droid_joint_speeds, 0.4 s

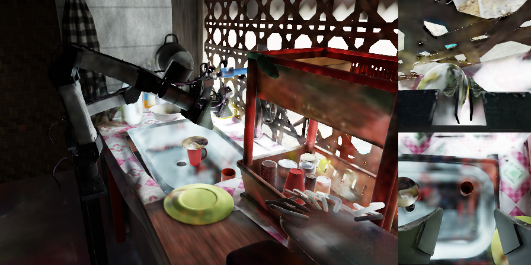R joints -20 79 58 -10 -16 -10, 395 -311 184, 86 -2 -51, -2 -100 0, 87. L joints -18 162 137 14 -15 17, 724 37 67, 98 -4 -19, -10 -94 -33, 9. Camera -86 -1213 550, 42 83 -37, 89 -45 0

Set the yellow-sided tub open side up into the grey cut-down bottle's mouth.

[0.00, 0.00, 0.00, 0.00, 0.00, 0.00, 0.00, 0.00, 0.00, 0.00, 0.00, 0.00, 0.00, 1.00]
